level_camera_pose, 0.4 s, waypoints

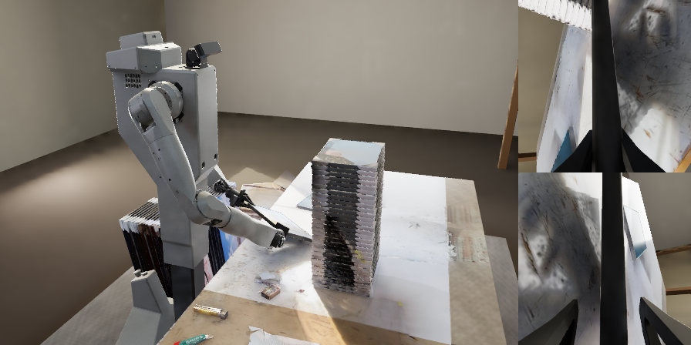R 109 1026 1971, 21 32 92, 43 -88 21, 49. L -35 1011 2237, 83 37 -42, -47 86 -17, 18. Camera 1142, 0 34 94, 100 0 0
R527757743521532592543412521049 L491753809583537458453586483018

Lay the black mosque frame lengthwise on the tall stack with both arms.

R528757744520532593543412521000 L491753809583537458453586482000
